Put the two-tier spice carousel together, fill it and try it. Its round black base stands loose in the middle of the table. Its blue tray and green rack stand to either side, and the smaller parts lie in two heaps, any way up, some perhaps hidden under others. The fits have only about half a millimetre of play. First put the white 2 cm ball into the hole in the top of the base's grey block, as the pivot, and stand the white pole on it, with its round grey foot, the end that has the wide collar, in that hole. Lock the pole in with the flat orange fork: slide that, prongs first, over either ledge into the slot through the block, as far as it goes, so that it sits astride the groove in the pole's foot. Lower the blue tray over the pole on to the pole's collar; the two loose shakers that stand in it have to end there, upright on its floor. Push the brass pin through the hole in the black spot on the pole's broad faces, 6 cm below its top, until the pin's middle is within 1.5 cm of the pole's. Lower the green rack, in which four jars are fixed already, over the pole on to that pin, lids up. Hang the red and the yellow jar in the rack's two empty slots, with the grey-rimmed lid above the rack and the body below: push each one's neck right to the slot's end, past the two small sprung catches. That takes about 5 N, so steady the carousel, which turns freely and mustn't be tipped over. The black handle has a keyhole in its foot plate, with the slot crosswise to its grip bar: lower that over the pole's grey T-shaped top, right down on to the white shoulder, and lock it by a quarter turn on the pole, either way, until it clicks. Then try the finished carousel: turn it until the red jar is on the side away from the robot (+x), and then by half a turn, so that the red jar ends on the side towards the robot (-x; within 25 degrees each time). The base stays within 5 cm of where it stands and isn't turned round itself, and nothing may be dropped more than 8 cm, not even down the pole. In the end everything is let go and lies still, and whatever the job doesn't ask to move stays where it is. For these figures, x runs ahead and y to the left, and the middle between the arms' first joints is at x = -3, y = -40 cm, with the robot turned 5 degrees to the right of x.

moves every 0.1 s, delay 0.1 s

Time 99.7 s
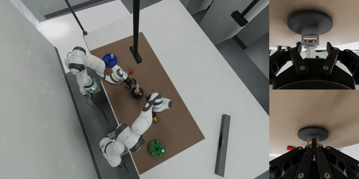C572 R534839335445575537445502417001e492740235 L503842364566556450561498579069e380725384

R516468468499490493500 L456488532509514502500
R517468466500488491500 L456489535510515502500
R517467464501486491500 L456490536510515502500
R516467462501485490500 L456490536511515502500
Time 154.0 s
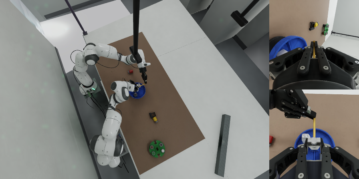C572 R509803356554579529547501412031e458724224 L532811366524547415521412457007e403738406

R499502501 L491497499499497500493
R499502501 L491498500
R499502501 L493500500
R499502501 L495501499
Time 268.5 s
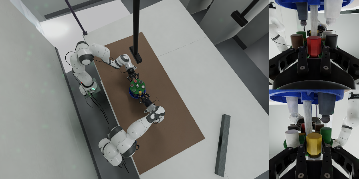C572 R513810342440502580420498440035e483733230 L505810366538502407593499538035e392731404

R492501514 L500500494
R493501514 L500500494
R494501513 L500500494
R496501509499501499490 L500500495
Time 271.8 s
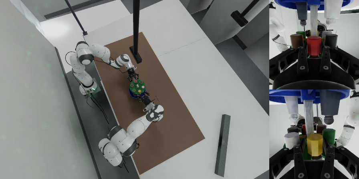C572 R511810346441501580420496441049e483733231 L505810365538502407593499538035e391731404

R504499494 L499500498
R510500485 L499500498
R516500476 L499500498
R520503468499498496500 L499500498
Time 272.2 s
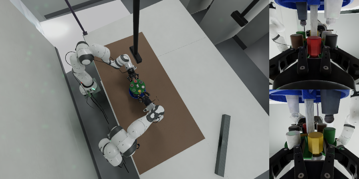C572 R514809344442499581419496442049e484733230 L505810365538502407593499538035e391731404

R521507462497496493500 L499500498
R518512463495492488500 L499500498
R515515467494489484500 L499500498
R511517472492487480500 L499500498
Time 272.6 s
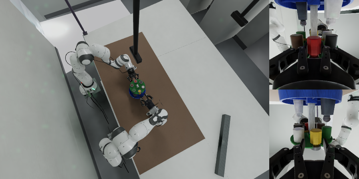C572 R521811333439505579421502439049e485733228 L505810365538502407593499538035e391731404

R509520475491486477500 L499500498
R509522477491486476500
R511524477491486475500 L499500498
R512524477491486475534 L499500498
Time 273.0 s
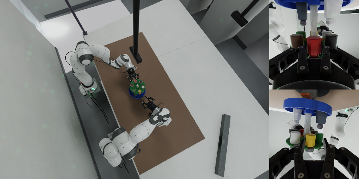C572 R523815327433521571430513430049e486733227 L505810365538502407593499538035e391731404

R513524476490486474534
R514524476490487474534
R514523476490487473521
R513522476491487473509
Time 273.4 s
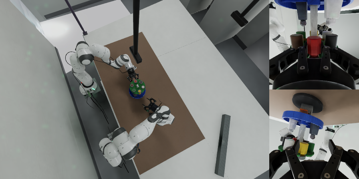C572 R528823320432544558447524419084e485733227 L505810365538502407593499538035e391731404

R512519474491487473500
R512517473491487473500
R512515472491487473500
R512514472491488473500
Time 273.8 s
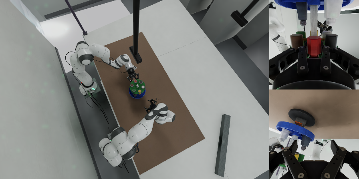C572 R531829315437561547462529412083e484732227 L505810365538502407593499538035e391731404

R511514471491488473500
R510515469492488473500
R508515468492487473500
R508514467492487473500
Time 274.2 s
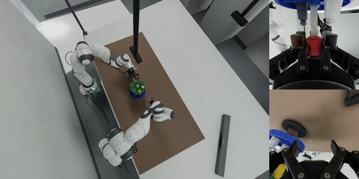C572 R537836309451580533484529406083e480730226 L505810365538502407593499538035e391731404

R508513467492487473500
R508512467493487474500
R508512468493487474500
R508511468493487474500
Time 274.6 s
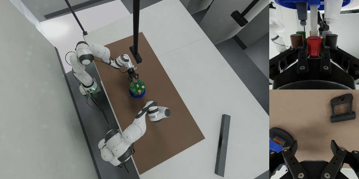C572 R541841302466591523501524403083e476728224 L505810365538502407593499538035e391731404

R507510469494487474500
R503504476496490480500
R501502478497491482500
R502501480497491483500
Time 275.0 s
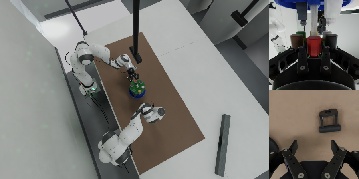C572 R544847295485598513517516403083e471726221 L505810365538502407593499538035e391731404

R504501481497491483500
R501498485498494487500
R499497488498495488500
R499495489498496488500
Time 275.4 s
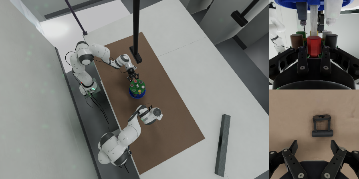C572 R546850291496599510526511404083e470725219 L505810365538502407593499538035e391731404

R500495490498496488500
R499495490499497488500
R498494492500498490500
R497494492500498491500
